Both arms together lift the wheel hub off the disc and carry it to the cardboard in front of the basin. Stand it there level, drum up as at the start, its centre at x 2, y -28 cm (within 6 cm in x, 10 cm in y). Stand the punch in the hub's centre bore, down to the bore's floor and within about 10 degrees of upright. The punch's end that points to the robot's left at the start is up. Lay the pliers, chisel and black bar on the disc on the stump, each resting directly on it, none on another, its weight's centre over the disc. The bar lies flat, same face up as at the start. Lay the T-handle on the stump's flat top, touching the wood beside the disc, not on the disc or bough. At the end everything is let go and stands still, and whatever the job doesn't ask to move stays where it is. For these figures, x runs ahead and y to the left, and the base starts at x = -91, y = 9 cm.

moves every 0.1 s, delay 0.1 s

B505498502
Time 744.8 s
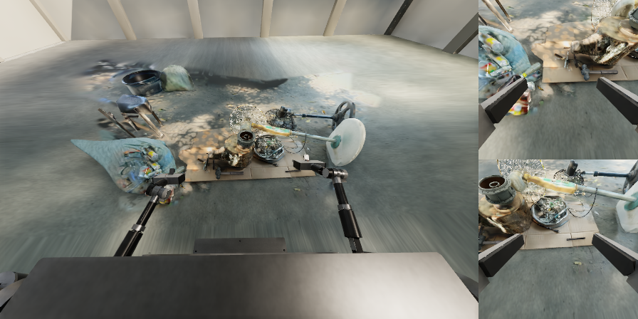C552 R604687393499565576600501500082e610651248 L395697374498567574600500503082e391653229 E500552

R500498502 L496500499 B509496502
R500498502 L496501499 B513493503
L497501500 B516492503
L497500500 B517491504
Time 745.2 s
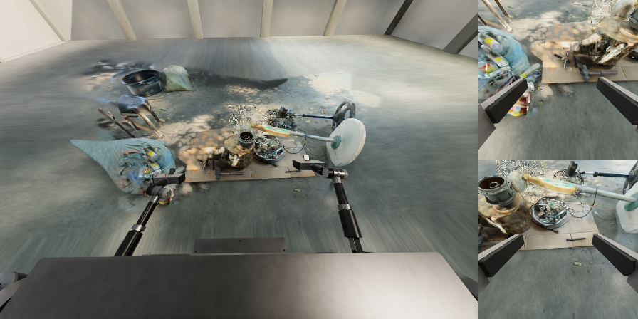C552 R604686393500565576600501499082e609650247 L395697377500567574600499501082e390652232 E500552

L497500500 B518491504
B518491504
B518490504
B518490504
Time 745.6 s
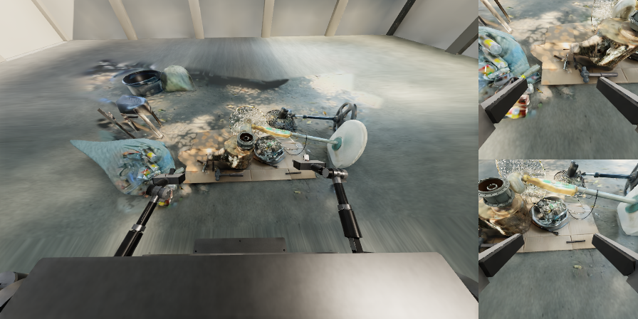C552 R606686394500565576600501500082e612649249 L397696376499567574600500502082e393652231 E500552

B518490504
B518491504
B518491504
B517491504
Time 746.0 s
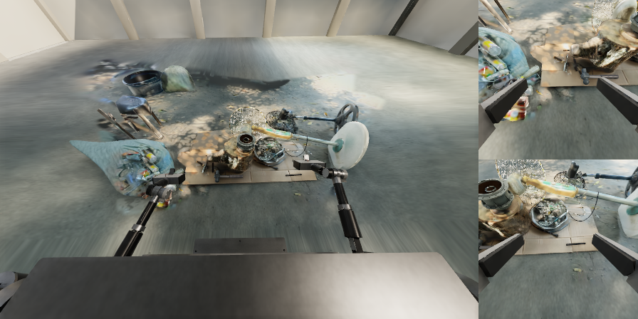C552 R602685395499565576600501500082e608649250 L393696377499567574600500502082e389651232 E500552

B517491504
B517491504
B518491504
B518490505
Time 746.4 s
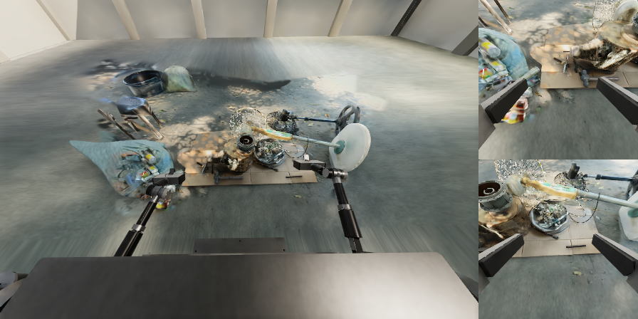C551 R606682392501565576600501499082e610646247 L397693376500567574600500501082e391648232 E500552

B518490504
B518490504
B518490504
B518491504
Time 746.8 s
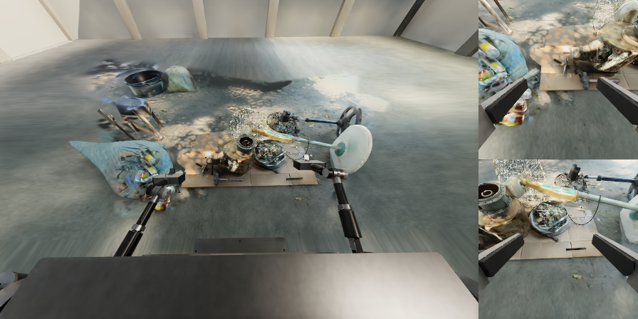C552 R603691394500565576600501500082e609655248 L394702377499567574600500502082e390657232 E500552

B517491504
B517491504
B517491504
B517491504
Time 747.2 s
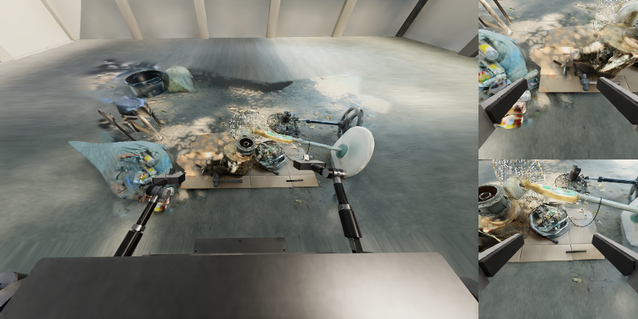C551 R604689397499565576600501500082e611653252 L395699379499567574600500502082e391655234 E500552

B518490504
B518490504
B518490505
B518491505
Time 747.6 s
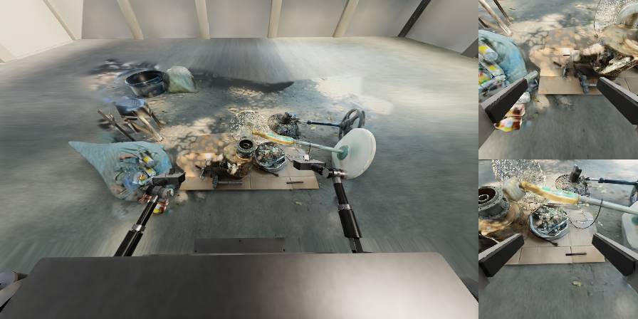C551 R603687394500565576600501500082e608651249 L394697377499567574600500502082e389653232 E500552

B518491504
B518491504
B517491504
B517490504
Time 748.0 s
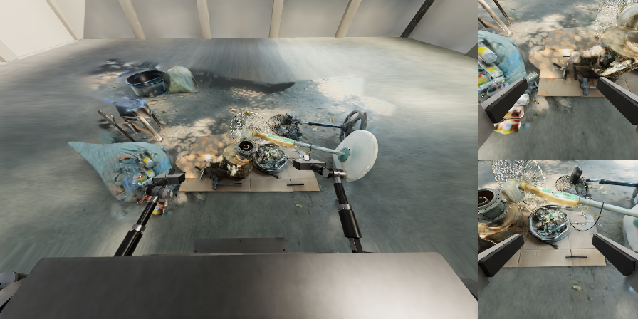C552 R602686395500565576600501500082e609650250 L393696377499567574600500502082e389652232 E500552

B517490504
B517490504
B518491504
B518491504
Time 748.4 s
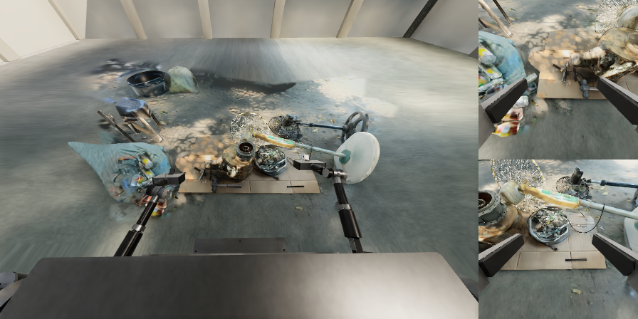C552 R603689395498565576600501502082e612653250 L394699374497567574600500504082e393655229 E500552

B518491504
B518491504
B518490504
B518490504
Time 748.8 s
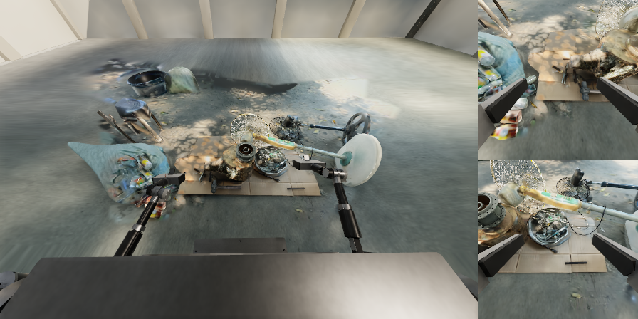C551 R604686395500565576600501499082e608650250 L395697379499567574600500501082e389652234 E500552

B517490504
B517490504
B517491505
B517491504
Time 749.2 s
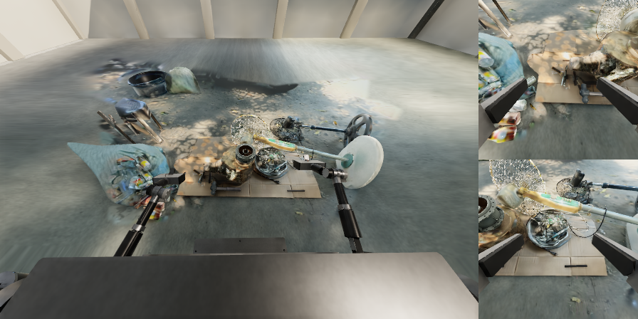C552 R606687394500565576600501500082e612651249 L397697377499567574600500502082e393653232 E500552

B518491504
B518491504
B518490504
B518490504
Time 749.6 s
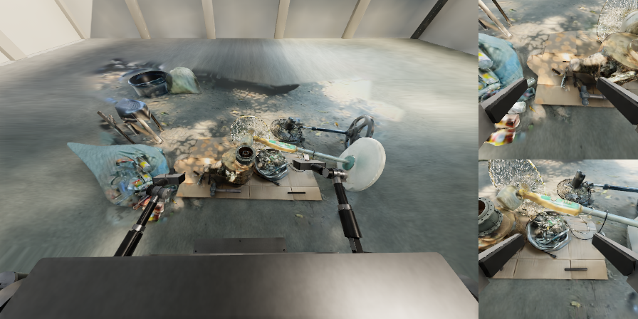C551 R602685397499565576600501501082e610649252 L394695377498567574600500503082e391651232 E500552

B518490504
B518491504
B517491505
B517491504
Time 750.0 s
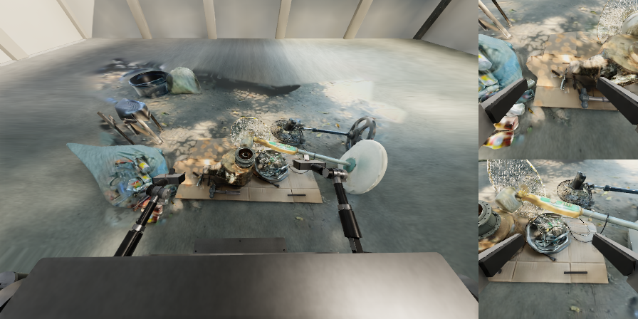C552 R604686394499565576600501501082e612650249 L396696374498567574600500503082e392652230 E500552

B517491504
B517490504
B518490504
B518490504
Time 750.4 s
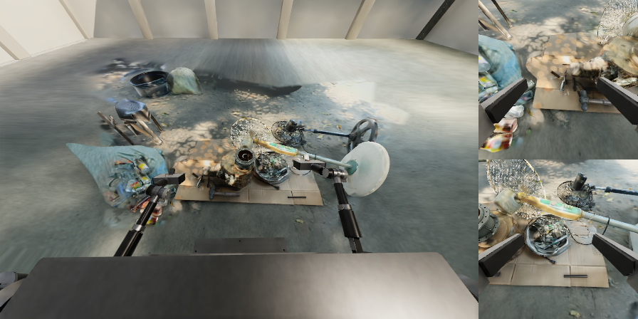C551 R603685401500565576600501500082e609649255 L394696383499567574600500502082e389651238 E500552

B518491504
B518491504
B517491505
B517491504
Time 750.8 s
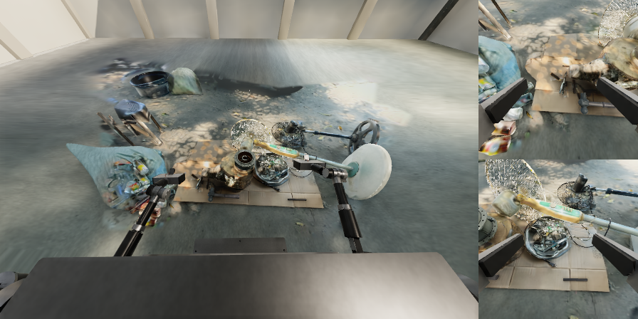C551 R603682397500565576600501500082e608646251 L394693379499567574600500502082e389648235 E500552

B517490504
B518490504
B518490504
B518490504
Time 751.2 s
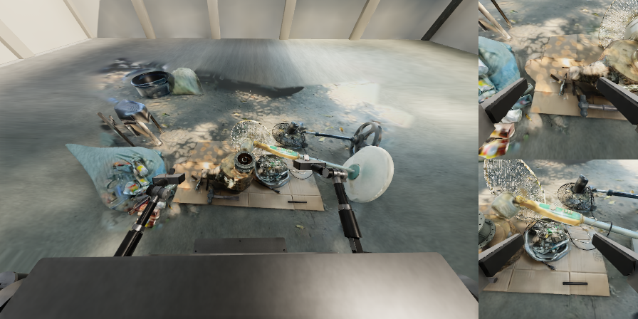C552 R605685396499565576600501501082e612649251 L396696376498567574600500503082e393651231 E500552

B518491504
B517491504
B517491504
B517491504
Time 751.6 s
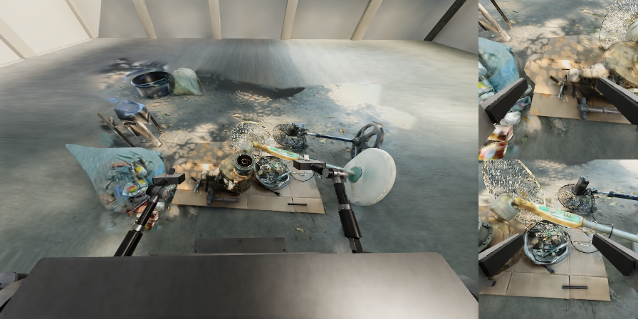C551 R602685397499565576600501501082e609649252 L393696378498567574600500503082e390651233 E500552

B518490504
B518490504
B518490505
B518490505
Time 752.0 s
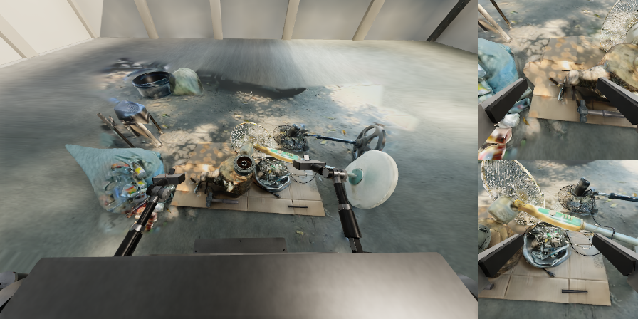C552 R601686392499565576600501500082e607649247 L392696374499567574600500502082e388652229 E500552

B517491504
B517491504
B517491504
B517491504
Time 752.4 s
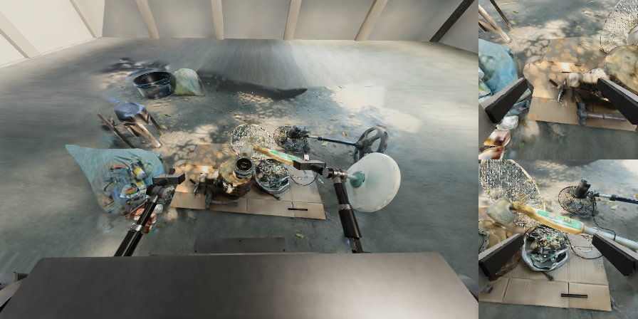C552 R605685393499565576600501500082e611649248 L396695374498567574600500502082e392651229 E500552

B518490504
B518490504
B518490504
B518490504
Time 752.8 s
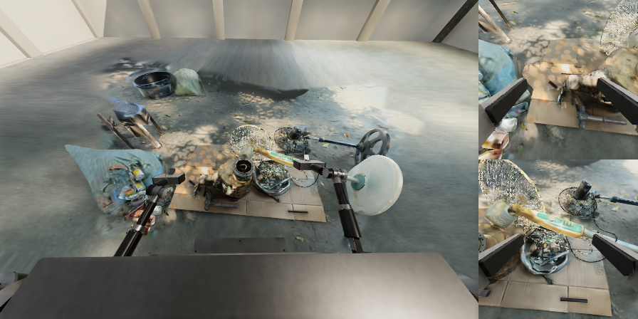C551 R602685392499565576600501501082e609649247 L393695372498567574600500503082e390651227 E500552

B518490504
B517491504
B517491504
B517491504
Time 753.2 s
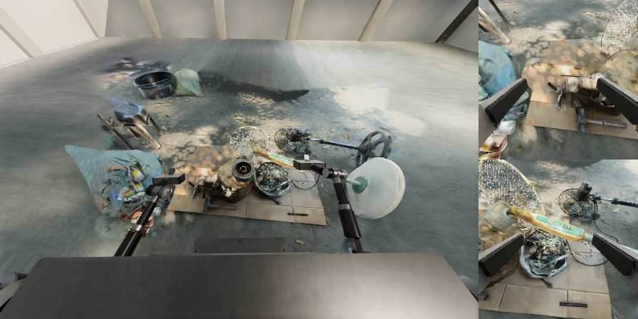C552 R606682394499565576600501501082e613646248 L397692374498567574600500503082e394648229 E500552

B517491504
B518490504
B518490504
B518490505
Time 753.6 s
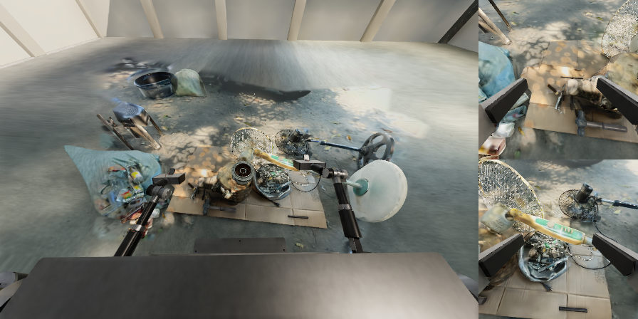C552 R600680391500565576600501500082e606644246 L391691373499567574600500502082e387646228 E500552

B518490504
B517490504
B517491504
B517491504
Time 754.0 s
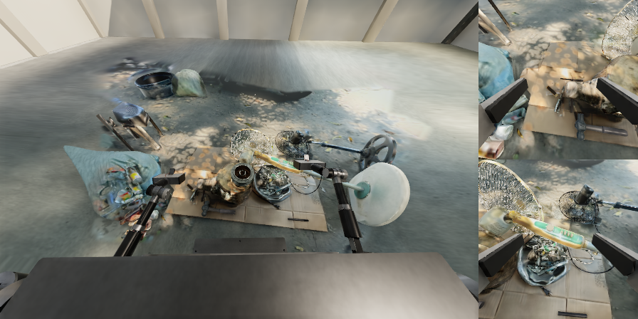C552 R606683394499565576600501500082e613647249 L397693375498567574600500502082e394649230 E500552

B518491505
B518490504
B518490504
B513492503
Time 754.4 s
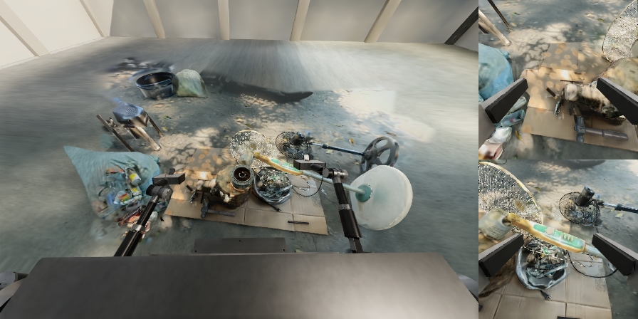C552 R604688395498565576600501502082e613652249 L396698373497567574600500504082e394654228 E500552

B509495502
B504497501
hold
hold
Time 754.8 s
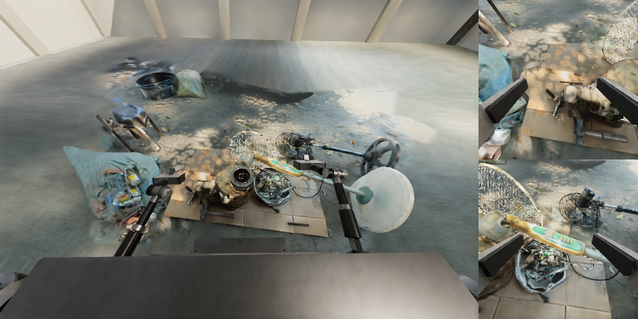C551 R603684395499565576600501501082e610648250 L394695375498567574600500503082e391650230 E500552

hold
R493502498498500501472 L509500500498501499471
R485503496497500503472 L517500501497502498472
R470504493495500506490 L533499503494503496491
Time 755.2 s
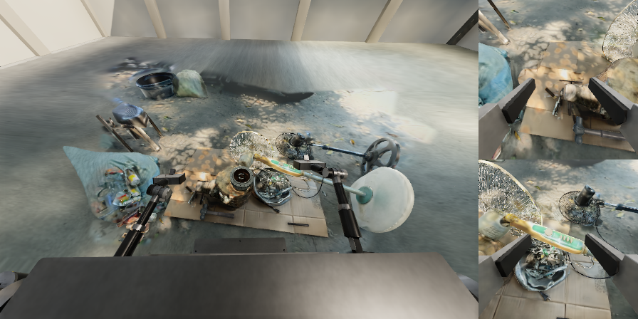C551 R602685394499567574600501501060e609648250 L396696374499569572600499503060e392650231 E500552

R459506489492501507500 L545499503491504495500
R450507488490501509500 L556497505490506494500
R444507487489500510500 L560498505489507494500
R443508487488500511500 L561497506488507493500
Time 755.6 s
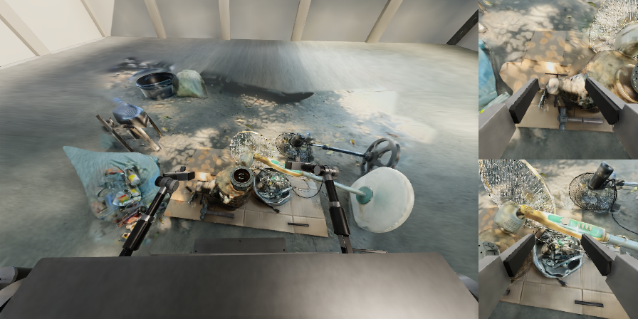C551 R584688389491576565599513498055e600648253 L415696375509578562600491497055e396650242 E500552

R444508487487501513500 L561497506487507492500
R445510487487501513500 L560499506486508492500
R445512487487501512500 L560501506486508492500
R445515487490500509500 L559503507489506494500
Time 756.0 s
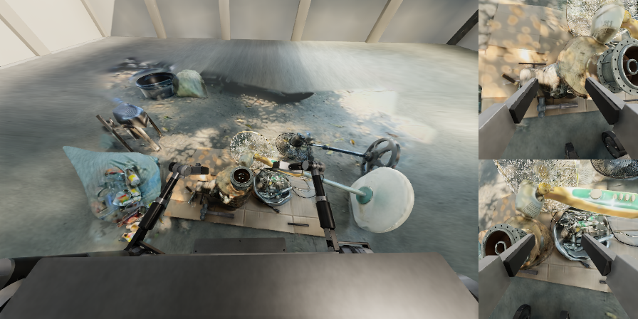C551 R561693382478584549595529493055e588647258 L440697377525587542597478489054e404646259 E500552

R446515488493500507500 L559505506492504496500e517486534
R448519487493500506500 L558508504493504496500e514485531
R450520487494500506500 L555510505493504496500
R459517489495500505500 L546510504494503497500
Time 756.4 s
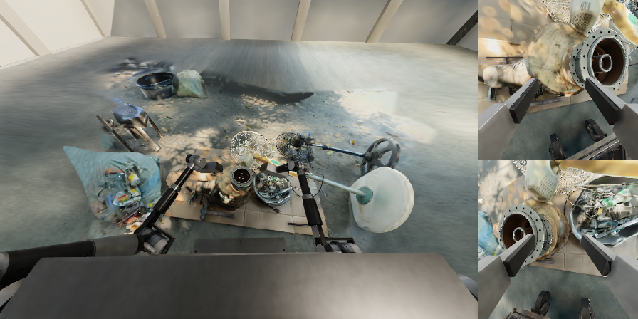C551 R539700377469587539592538488055e578644260 L464700379533590528594470486054e411640273 E500552

R467515491495500504500e495498504 L539508503495503497500e509485525
R478511494496500503500e502499505 L526506502496502498500e498488521
R487507496498500502500 L516503502498502499500
R495503499 L506502501
